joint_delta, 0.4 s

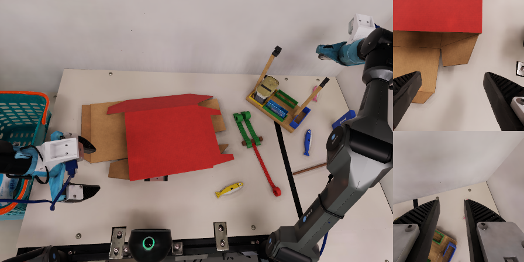R joints -27 122 -126 6 57 -12, 538 -520 207, 62 -21 -75, -26 -96 6, 37. L joints 15 75 -39 -42 66 117, 221 200 89, 16 -59 -79, -98 -19 -5, 92. Camera 2 -1 711, 47 -12 -88, -5 -99 10

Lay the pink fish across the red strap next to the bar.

R461654423504548495499 L500500500500500500501
